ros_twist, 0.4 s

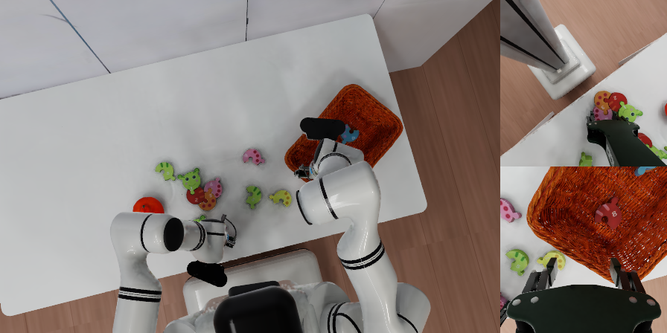R 307 -217 138, 1 0 -100, -31 -95 0, 61. L 212 53 17, 0 0 -100, 60 80 0, 50. Camera 198 -24 1417, 13 -3 -99, -22 -97 0

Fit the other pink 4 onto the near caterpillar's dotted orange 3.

right_twist: {linear: {x: 0.000, y: 0.000, z: 0.000}, angular: {x: 0.00, y: 0.00, z: 0.00}}
right_gripper: {position: 0.063}
left_twist: {linear: {x: 0.002, y: -0.001, z: -0.004}, angular: {x: 0.00, y: 0.00, z: 0.00}}
left_gripper: {position: 0.063}
